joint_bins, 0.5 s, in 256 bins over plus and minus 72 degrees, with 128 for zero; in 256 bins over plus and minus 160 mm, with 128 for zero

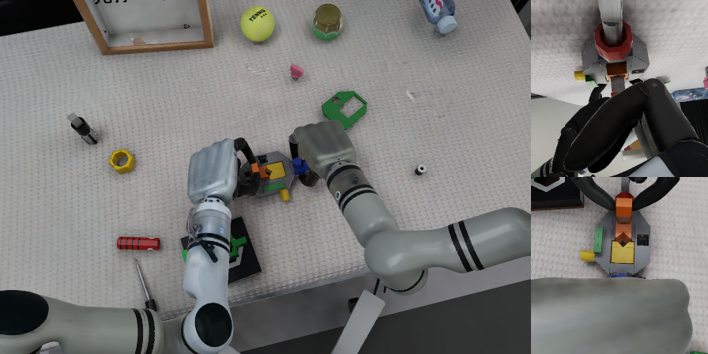R joints 55 -110 22 -90 -17 75 -62, 408 -63 13, -4 49 -87, 100 7 0, 28, tips -16 97 109, -33 122 134, -29 87 77, -41 86 60, -60 81 54. L joints -56 -111 -13 -90 30 77 28, 407 19 59, 9 -82 -56, 99 2 12, 15, tips 15 96 107, 41 110 135, 36 84 80, 49 85 63, 64 81 53. Camera 154 62 770, 31 -8 -95, -22 -98 0

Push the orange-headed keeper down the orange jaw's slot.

128 128 128 128 128 128 128 0 128 128 128 128 128 128 128 128 128 128 128 128 128 128 128 129 128 129 129 129 127 127 0 128 128 128 128 128 128 128 128 128 128 128 128 128 128 128
